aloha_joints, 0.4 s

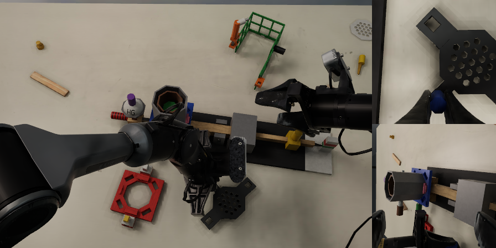R joints -5 86 -38 74 56 -45, 295 -149 165, 35 75 -57, -3 -59 -80, 90. L joints -52 111 -62 -26 32 66, 196 -40 32, -3 -34 -94, -99 10 -1, 13. Camera -4 23 705, 44 -2 -90, -1 -100 1
[-0.910, 1.936, -1.074, -0.462, 0.565, 1.145, 0.13, -0.085, 1.502, -0.658, 1.294, 0.975, -0.782, 0.90]

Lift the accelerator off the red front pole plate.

[-0.915, 1.956, -1.055, -0.488, 0.537, 1.179, 0.00, -0.085, 1.502, -0.658, 1.294, 0.975, -0.782, 0.90]
